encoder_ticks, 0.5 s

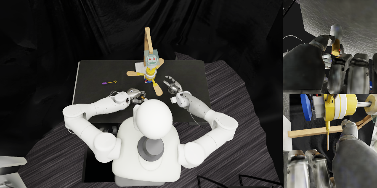R joints 76 -56 -21 95 3 -15 14, 522 -100 200, 30 95 8, -73 18 66, 91, tips -55 -50 201, -53 -156 200, -17 -80 100, 3 -81 93, 21 -87 83. L joints 58 -54 -1 108 -93 -9 -13, 389 49 123, -5 -57 -82, 97 -22 9, 13, tips -31 92 194, -31 114 196, -13 80 100, 8 81 93, 26 87 83. Camera 1 43 1275, 35 2 -94, 9 -100 1
2918,1410,1814,3124,2082,1874,2210,91,-55,-50,201,-53,-156,200,-17,-80,100,3,-81,93,21,-87,83,2704,1428,2032,3279,993,1947,1895,13,-31,92,194,-31,114,196,-13,80,100,8,81,93,26,87,83

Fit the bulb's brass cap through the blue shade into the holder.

2721,1427,1974,3203,2395,1829,2199,94,-55,-50,201,-53,-156,200,-17,-80,100,3,-81,93,21,-87,83,2704,1428,2032,3279,993,1947,1895,0,-31,92,194,-31,114,196,-13,80,100,8,81,93,26,87,83
